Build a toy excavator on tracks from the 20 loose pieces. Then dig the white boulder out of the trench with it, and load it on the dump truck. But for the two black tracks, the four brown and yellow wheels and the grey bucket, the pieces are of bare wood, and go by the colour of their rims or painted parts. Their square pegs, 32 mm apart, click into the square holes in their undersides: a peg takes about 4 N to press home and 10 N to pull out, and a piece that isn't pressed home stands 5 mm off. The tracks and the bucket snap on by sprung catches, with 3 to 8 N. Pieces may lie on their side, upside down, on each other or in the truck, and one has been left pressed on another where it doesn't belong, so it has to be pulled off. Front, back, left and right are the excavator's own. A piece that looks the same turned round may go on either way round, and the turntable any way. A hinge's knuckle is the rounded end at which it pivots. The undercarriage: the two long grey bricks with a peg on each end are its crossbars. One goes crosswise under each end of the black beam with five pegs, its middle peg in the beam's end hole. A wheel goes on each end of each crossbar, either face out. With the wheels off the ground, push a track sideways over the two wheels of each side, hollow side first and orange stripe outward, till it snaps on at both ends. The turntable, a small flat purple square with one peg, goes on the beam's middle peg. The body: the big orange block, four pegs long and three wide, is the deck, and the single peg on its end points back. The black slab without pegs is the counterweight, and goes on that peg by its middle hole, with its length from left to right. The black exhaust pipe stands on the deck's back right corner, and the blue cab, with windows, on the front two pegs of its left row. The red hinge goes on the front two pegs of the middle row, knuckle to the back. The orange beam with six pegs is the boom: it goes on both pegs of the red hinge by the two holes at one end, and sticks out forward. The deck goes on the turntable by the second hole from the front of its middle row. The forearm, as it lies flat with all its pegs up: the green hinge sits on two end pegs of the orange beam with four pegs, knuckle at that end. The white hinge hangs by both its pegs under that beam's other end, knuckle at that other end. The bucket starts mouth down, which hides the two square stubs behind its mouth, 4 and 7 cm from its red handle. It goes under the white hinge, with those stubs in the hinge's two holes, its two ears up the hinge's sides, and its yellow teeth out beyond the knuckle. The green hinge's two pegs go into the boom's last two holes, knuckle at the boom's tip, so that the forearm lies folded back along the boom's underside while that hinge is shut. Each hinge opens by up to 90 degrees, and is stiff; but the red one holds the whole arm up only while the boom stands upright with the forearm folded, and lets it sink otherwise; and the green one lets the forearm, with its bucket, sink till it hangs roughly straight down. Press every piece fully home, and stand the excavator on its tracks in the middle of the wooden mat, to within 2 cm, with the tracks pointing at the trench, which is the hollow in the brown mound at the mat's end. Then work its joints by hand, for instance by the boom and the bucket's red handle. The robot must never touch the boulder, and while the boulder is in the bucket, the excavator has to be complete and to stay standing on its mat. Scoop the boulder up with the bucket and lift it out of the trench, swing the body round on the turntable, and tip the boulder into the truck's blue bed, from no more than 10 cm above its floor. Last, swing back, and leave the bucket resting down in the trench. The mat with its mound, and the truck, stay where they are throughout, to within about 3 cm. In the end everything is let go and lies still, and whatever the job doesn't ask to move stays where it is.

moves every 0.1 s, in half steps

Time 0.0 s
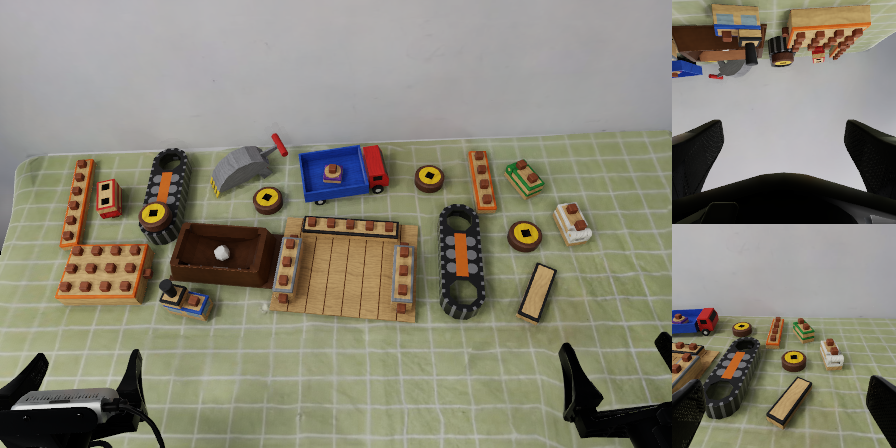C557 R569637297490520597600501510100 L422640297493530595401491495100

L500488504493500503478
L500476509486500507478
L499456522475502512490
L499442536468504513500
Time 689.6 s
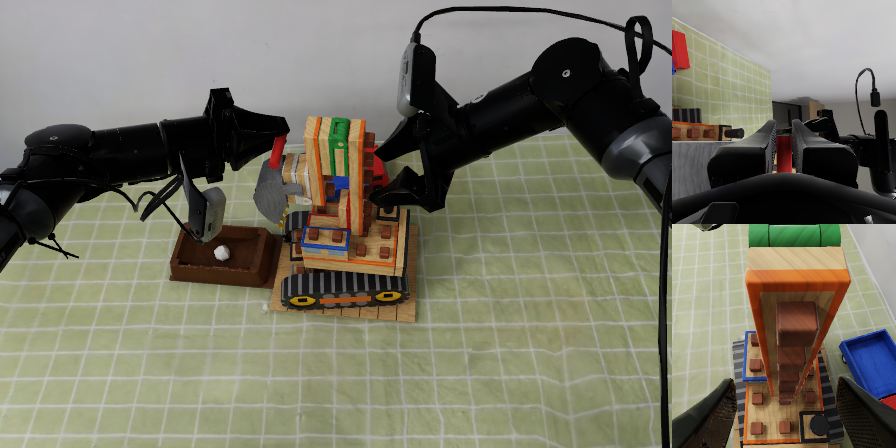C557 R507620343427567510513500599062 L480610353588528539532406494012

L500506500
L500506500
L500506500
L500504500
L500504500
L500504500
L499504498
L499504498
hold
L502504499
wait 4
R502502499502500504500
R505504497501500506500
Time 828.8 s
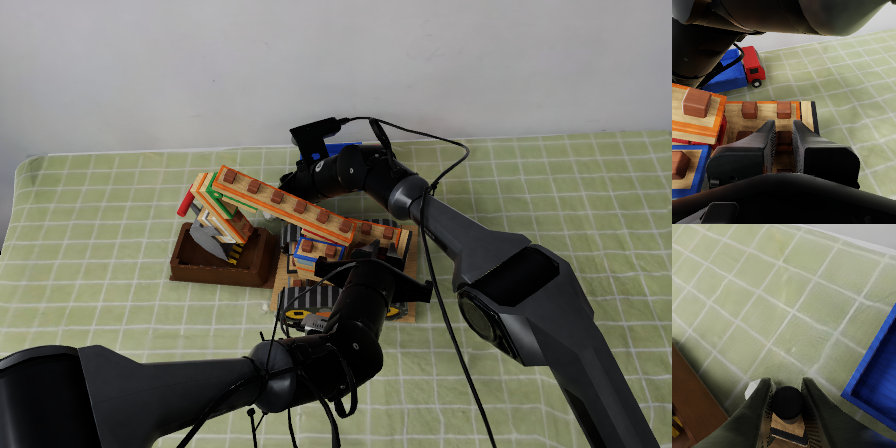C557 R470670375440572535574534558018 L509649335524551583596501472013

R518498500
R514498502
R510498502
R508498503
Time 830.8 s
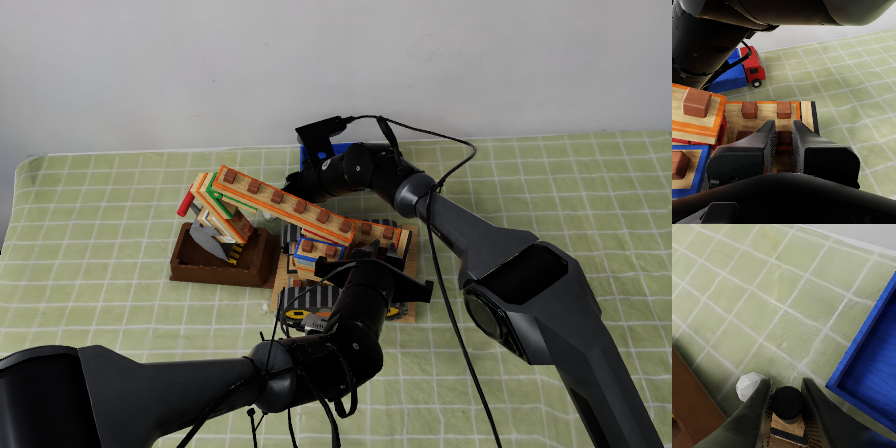C557 R472670376440572535574533558018 L509649335524551583596501472013

R511432499
R516402501501502502490
R523374511507506506490
R525362521511510510490
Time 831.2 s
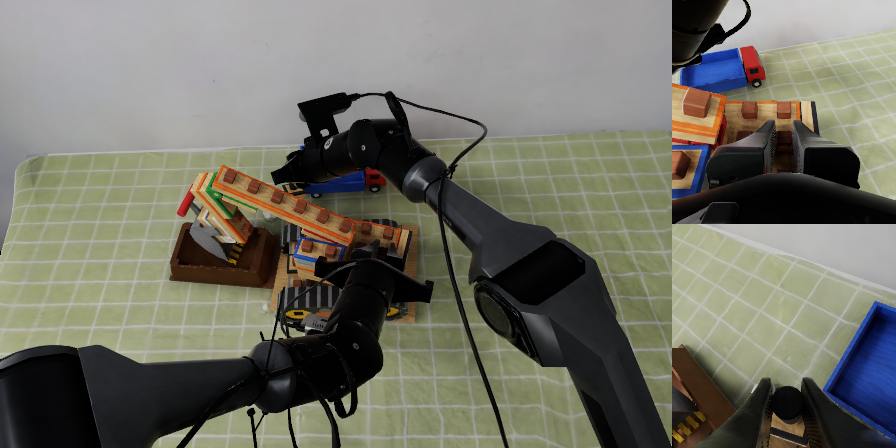C557 R475656378440570539575533557018 L509649335524551583596501472013

R531358523514512511490
R533360522514514511490
R536360516512514512490
R536360512512514512490
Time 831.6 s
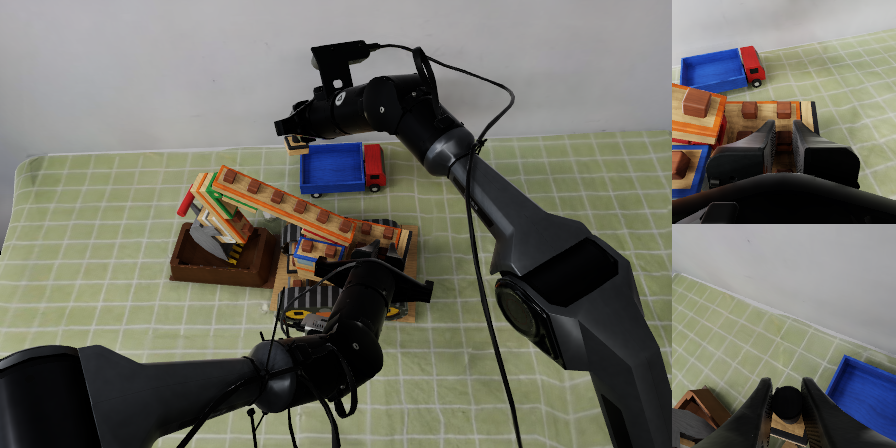C557 R479634383439562550578533554018 L509649335524551583596501472013

R541360507512514512490
R544362504515514513490
R548364500515516513490
R548364495515516513490
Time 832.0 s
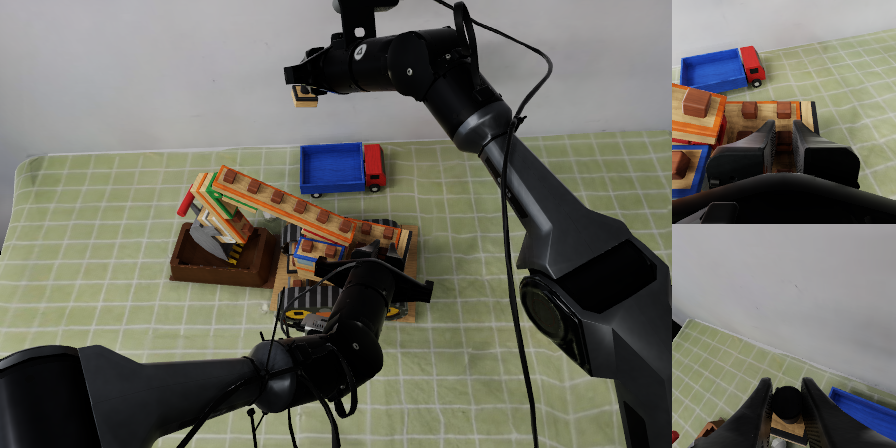C557 R486612385440552560580534550018 L509649335524551583596501472013

R554364493513516514490
R557366489513518514490
R569374488510522513490
R578380488509526514490
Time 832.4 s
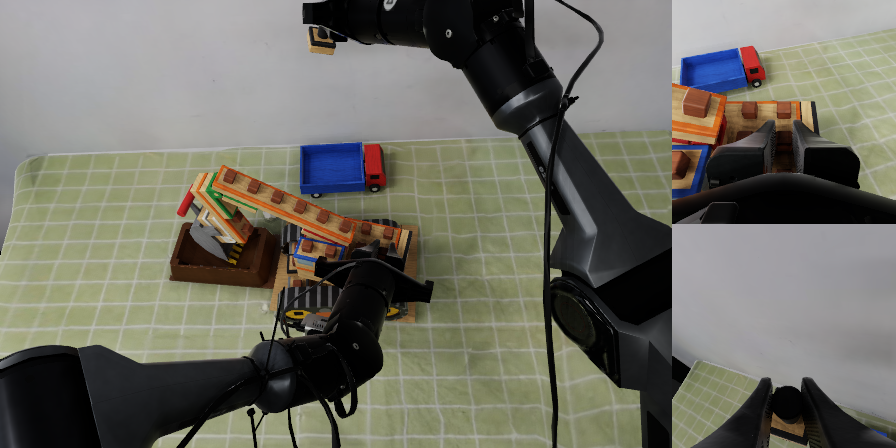C557 R495591385443542571582537543018 L509649335524551583596501472013

R585422498502534510490
R592462508496540506490
R563492508493528503490
R544532515490522498490
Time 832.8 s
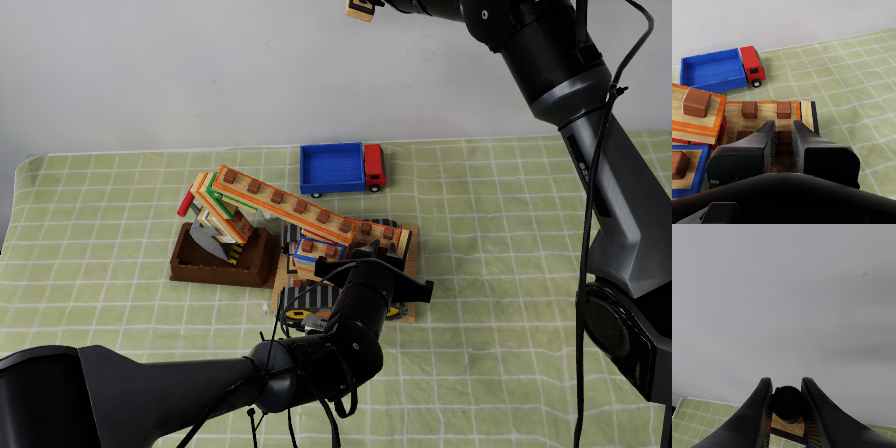C557 R506583387455540580587540529018 L509649335524551583596501472013

R532560516486518493490
R531574519485518492490
R525578517487516491490
R520584515487514491490
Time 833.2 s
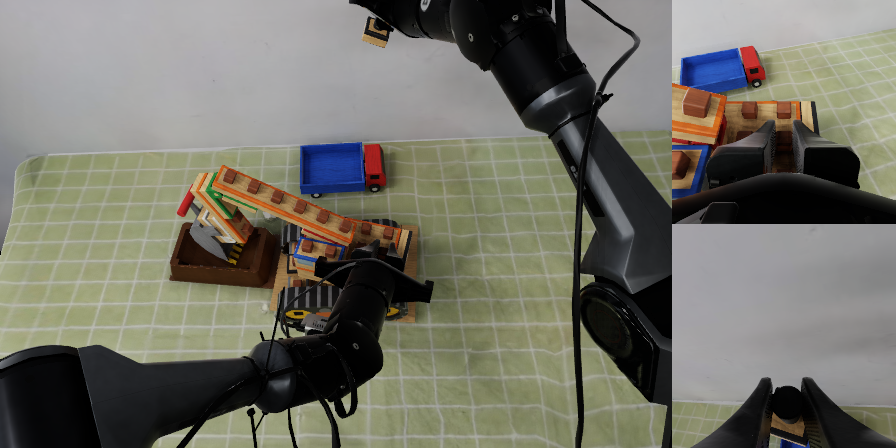C557 R512596390466550580591538515018 L509649335524551583596501472013

R517586512487512491490
R510556507490508493490
R507558506490506493490
R506572504489504492490
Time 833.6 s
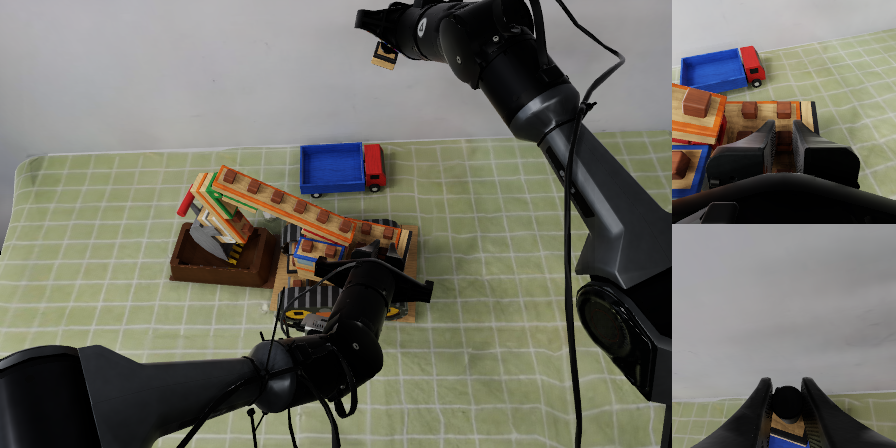C557 R514606391472555579593535508018 L509649335524551583596501472013

R508592503486506489490
R504572503489504490490
R504570500489504490490
R505576496489502490490
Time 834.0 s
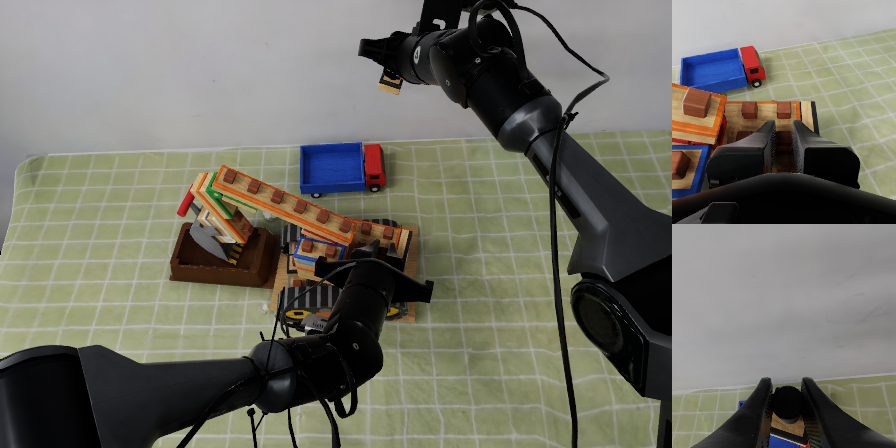C557 R517618391478561576595531503018 L509649335524551583596501472013

R506590493488504488490
R502570495489502492490
R503572492489502490490
R506576489489502490490
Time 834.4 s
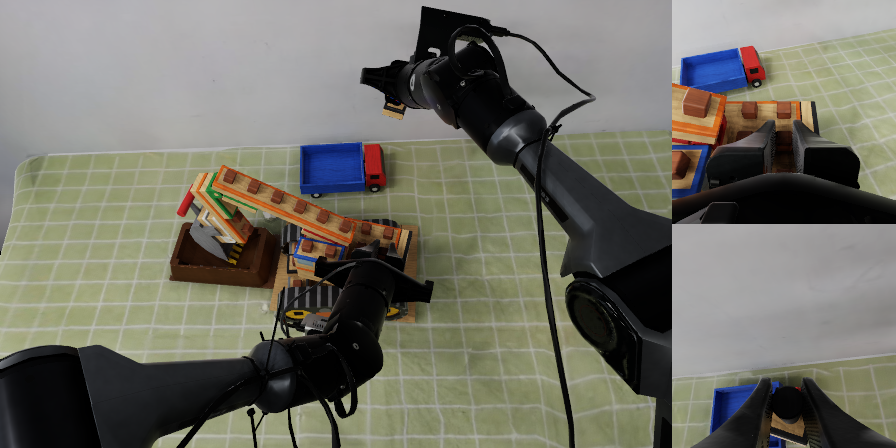C557 R518629390482567572597526500018 L509649335524551583596501472013

R509590487488502488490
R506570489489500490490
R507570486489500490490
R509576481488500488490
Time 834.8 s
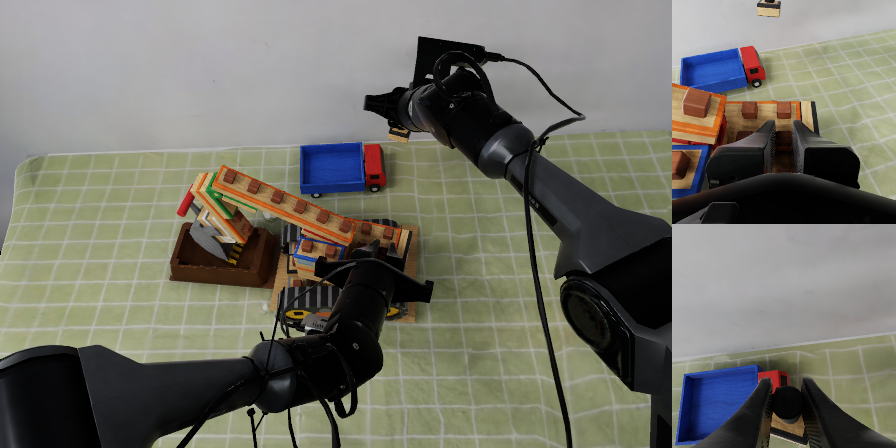C557 R520640389487572568598520498018 L509649335524551583596501472013

R511588477487500486490
R507570481490500489490
R506570480489500490490
R508574474489500490490
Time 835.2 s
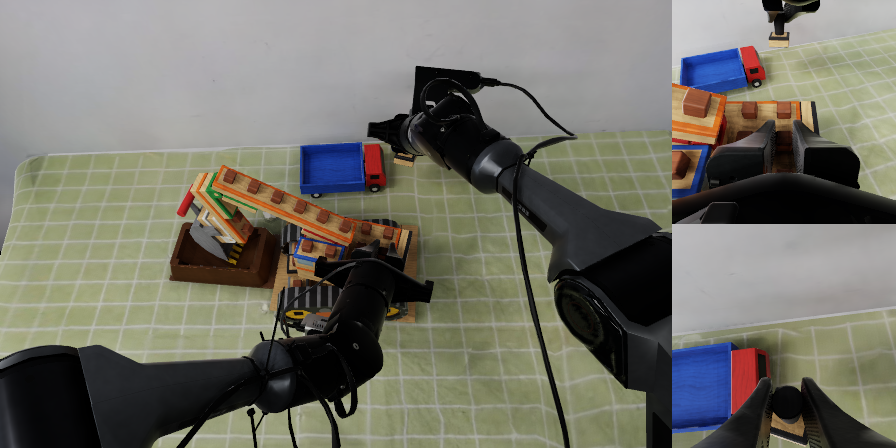C557 R522651386491576564599514496018 L509649335524551583596501472013

R512586470486500489490
R509568476489500490490
R507566481492498493490
R503568483495498494490
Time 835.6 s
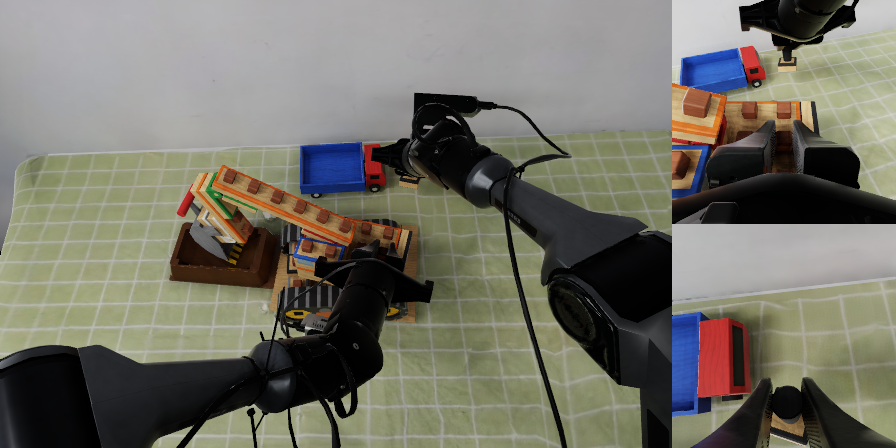C557 R524662382495579561599510496018 L509649335524551583596501472013

R500566487
R499562489
R498548492
R500538491495500498490
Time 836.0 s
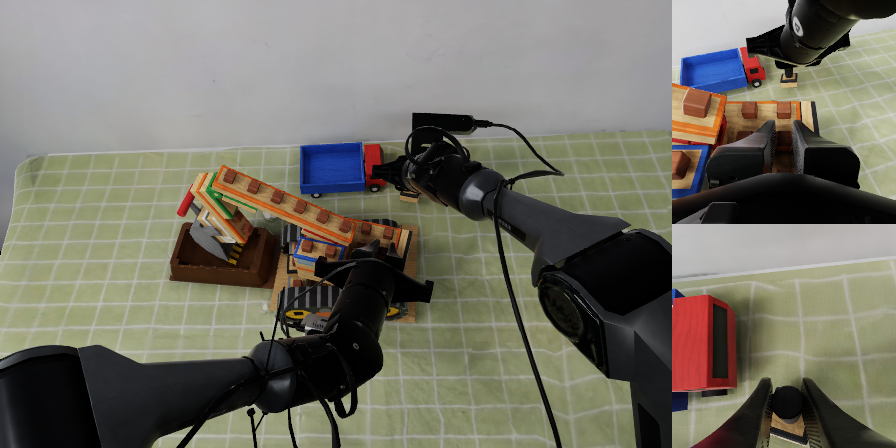C557 R524670382496580560600509495018 L509649335524551583596501472013

R502538486492500497490
R507542481489502494490
R505536478491502495490
R505536473491502495490
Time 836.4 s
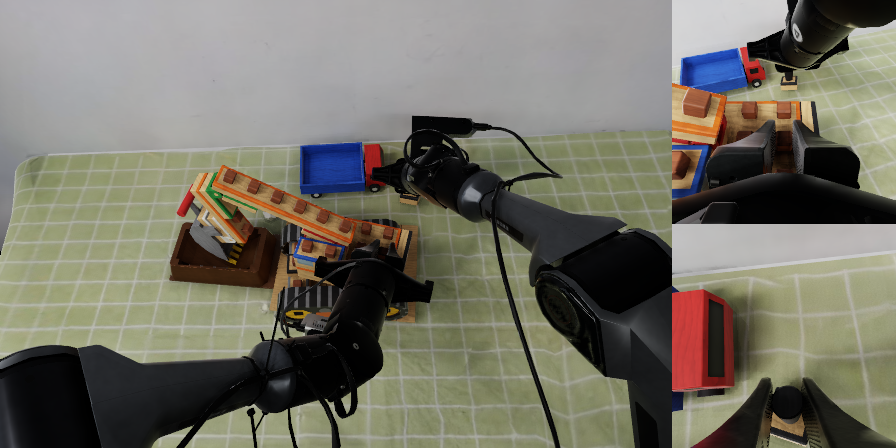C557 R524671382496580560600509495018 L509649335524551583596501472013

R504538467491500495490
R505538463491500495490
R506540460489500494490
R505540458489502494490
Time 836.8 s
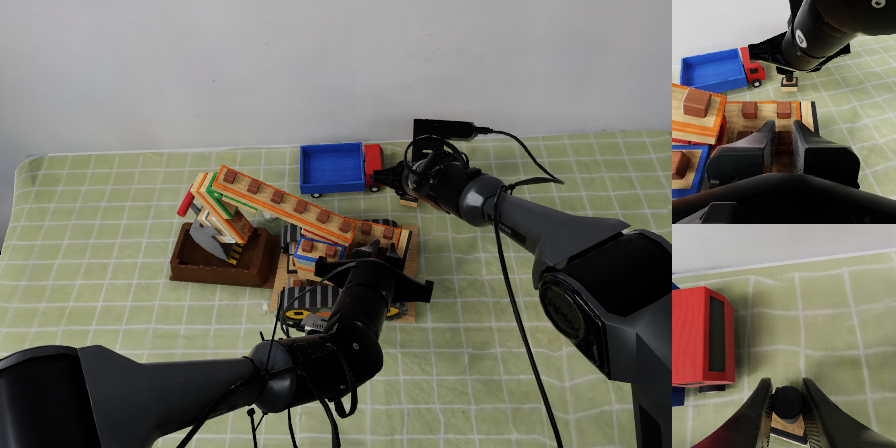C557 R524671380495579561599510495018 L509649335524551583596501472013

R505540458488502493490
R506542460488502493490
R505540464488500493490
R506540466488500493490
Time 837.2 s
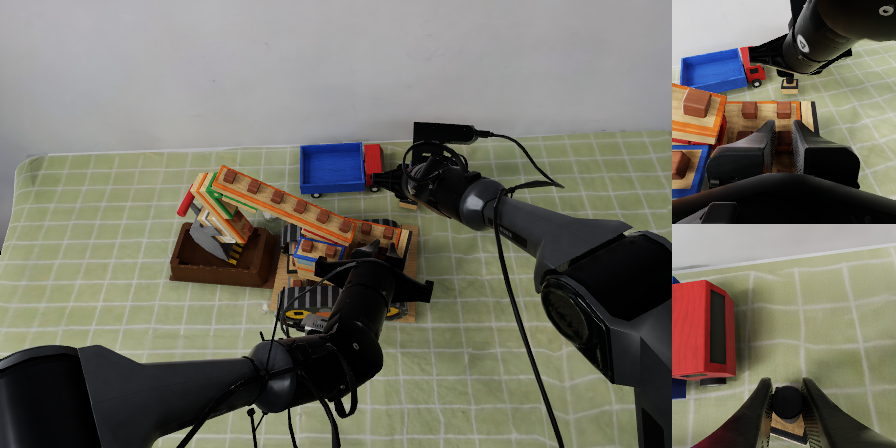C557 R524671379495579561599510495018 L509649335524551583596501472013

R503528474490500493490
R500516480493498494490
R500518480493498494490
R500518480493498494490
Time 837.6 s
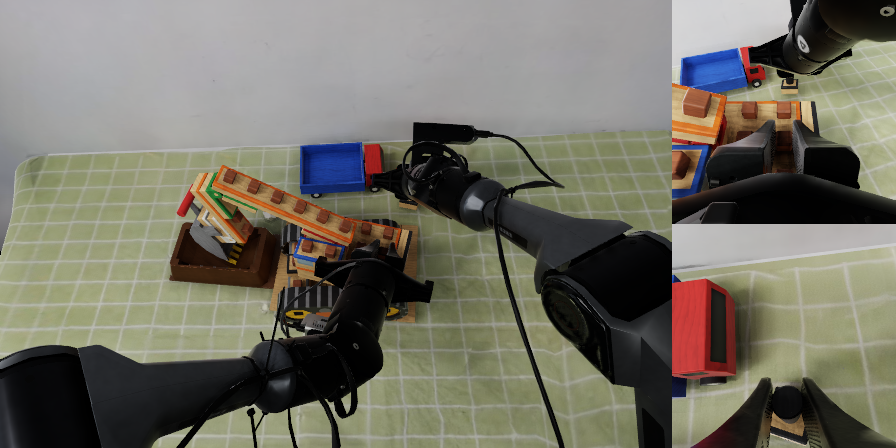C557 R524671379495579561599510495018 L509649335524551583596501472013

R501520479491500495490
R501520479491500495490
R500520480491500495490
R501520479494500496490
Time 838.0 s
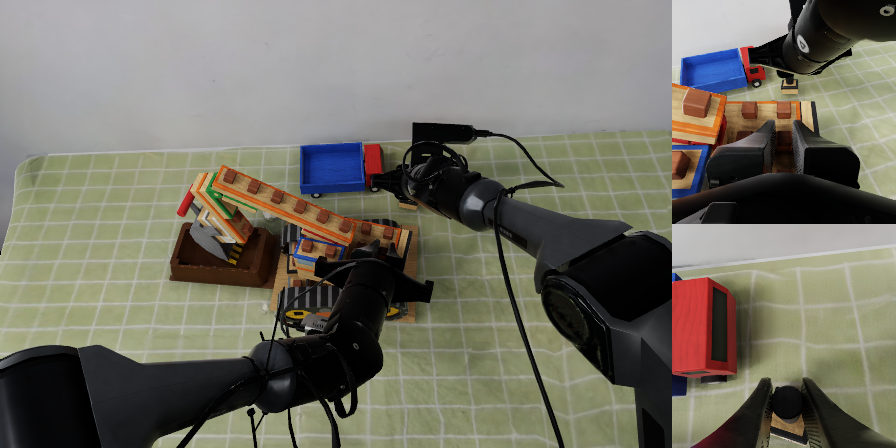C557 R524671379495579561599509496018 L509649335524551583596501472013

R500518482494500496490
R501518484495502498490
R503516488495500498490
R502514490
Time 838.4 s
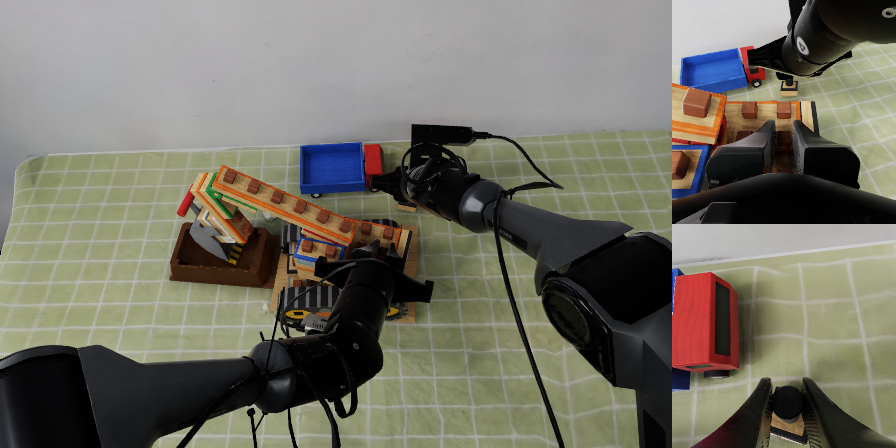C557 R524671378495579561599509496018 L509649335524551583596501472013

R503514492
R504514494
R504514494
R504500498
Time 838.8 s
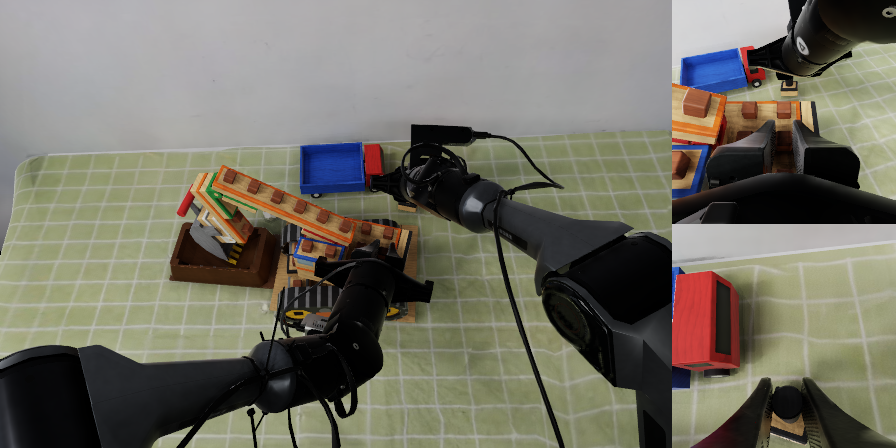C557 R523671378495579561600509497018 L509649335524551583596501472013

R501488502497500499490
R503486512
R504484522
R505486531
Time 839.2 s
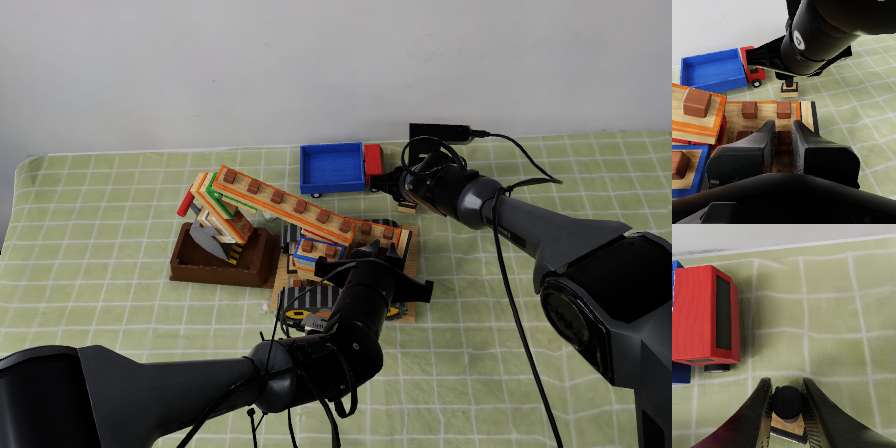C557 R523671377496582558600508496018 L509649335524551583596501472013

R505486535
R505492531505500502490
R507498525505502502490
R507504521505502502490
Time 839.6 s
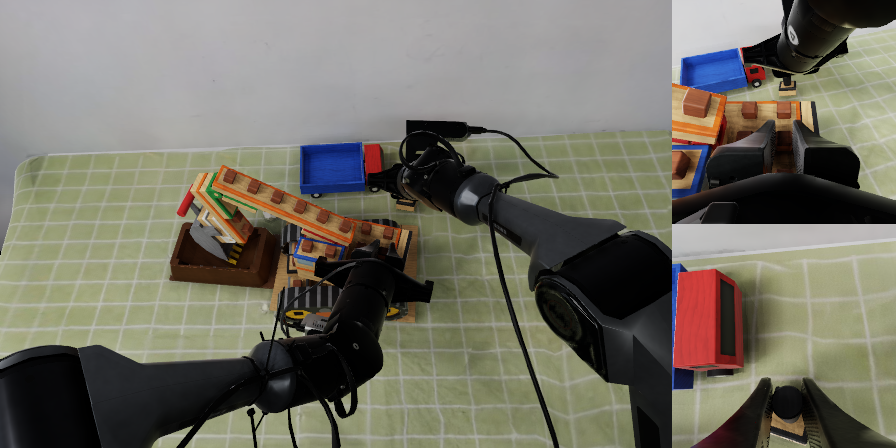C557 R523671378496582557600507497018 L509649335524551583596501472013

R511508519504502500490
R512512516502502499490
R512512516
R512512516
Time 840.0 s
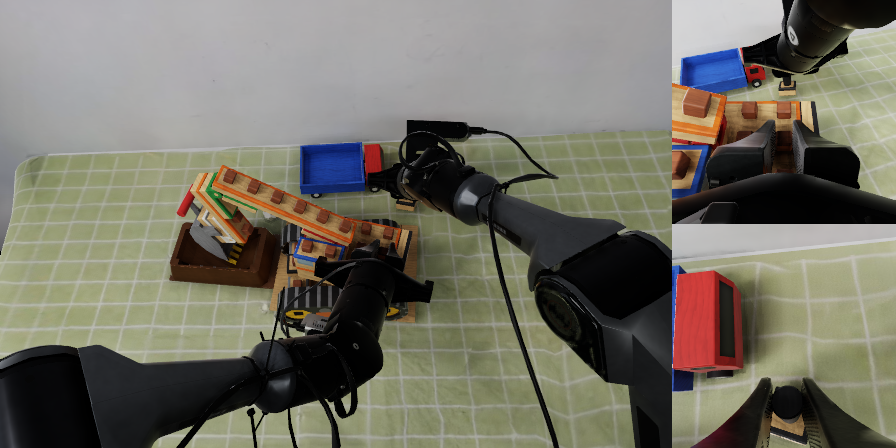C557 R523671379496582557600508496018 L509649335524551583596501472013

R512512516
R512512516
R512512516
R512512516
R511512515
R512512516
R512512516
R512512516502502499508
R511512515
R511512515
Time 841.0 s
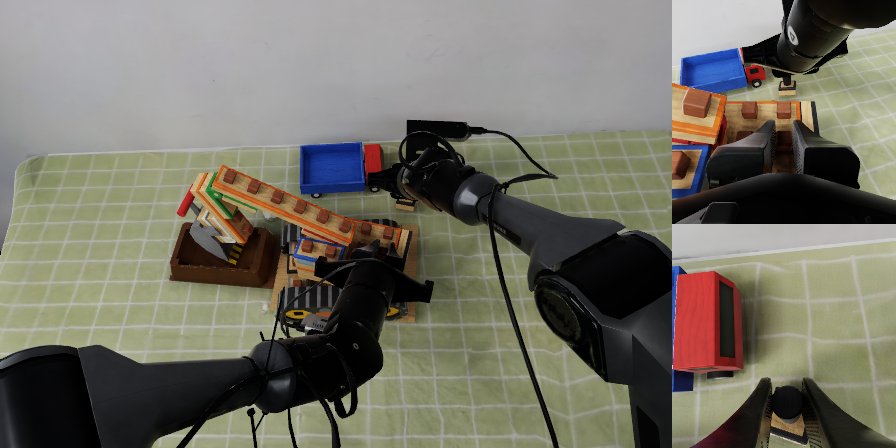C557 R523671379496582557600508496018 L509649335524551583596501472013

R511512515
R511512515
R511514510
R511514506
R511516499
R511518495
R511518490
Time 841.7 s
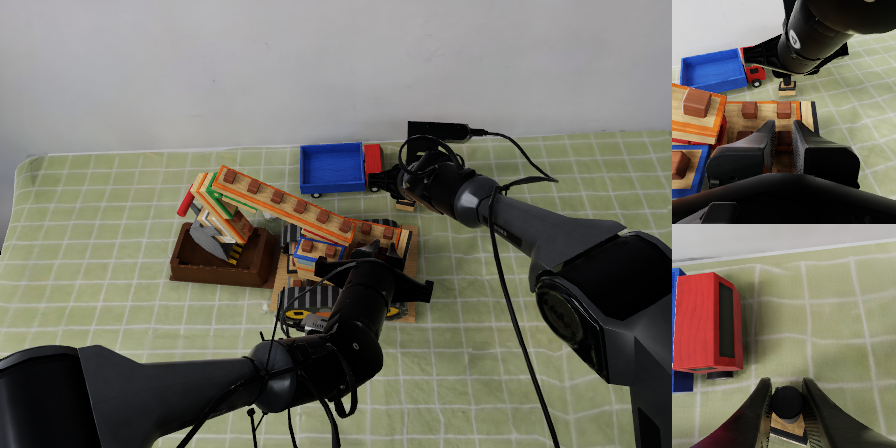C557 R523671379496581559600509495018 L509649335524551583596501472013

R512520488
R512520488
R511520486
R511518490
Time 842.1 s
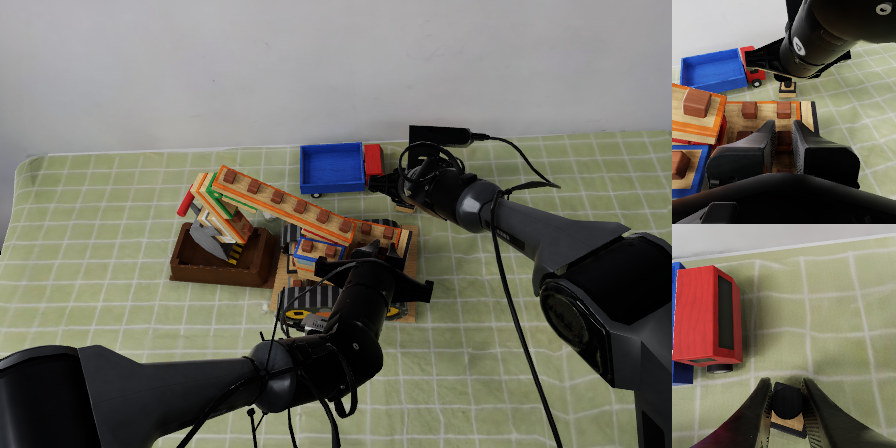C557 R523671377495580559599509495018 L509649335524551583596501472013

R511518495
R511514499
R510512502
R510512502
R510512502
R510512502
R511512504
R511512504
R511512504
R511512504
R511512504
R511514499
R511516495
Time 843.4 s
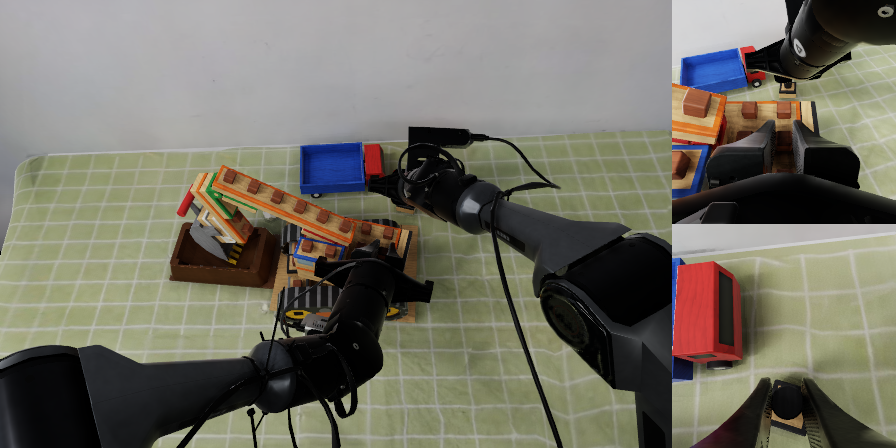C557 R523671376495580559600509496018 L509649335524551583596501472013

R511516490
R510518489
R511518490
R512516492
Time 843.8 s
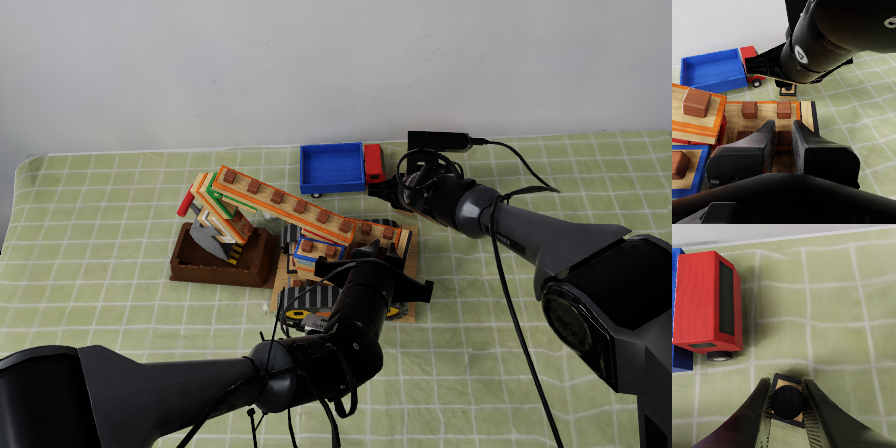C557 R522672375495580559600508496018 L509649335524551583596501472013

R511514495
R512514497
R513514499
R512510501
R512510501
R512510501
R512510501
R512510501
R509510500
R507510501
R506510499
R507508501
R509510500499502498490
